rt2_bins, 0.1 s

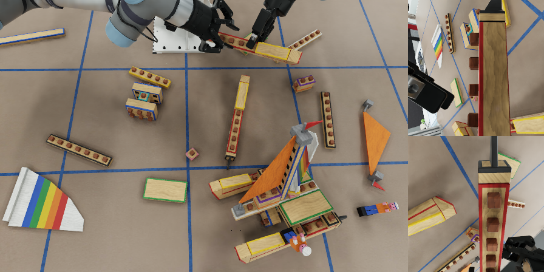R 296 127 254, -13 77 -63, -75 34 57, 48. L 296 191 218, 62 -52 -59, -45 39 -80, 44. Camera 851 -9 816, -41 6 -91, 5 100 5

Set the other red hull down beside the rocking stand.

0 126 131 123 128 128 128 117 128 128 128 128 128 128 243
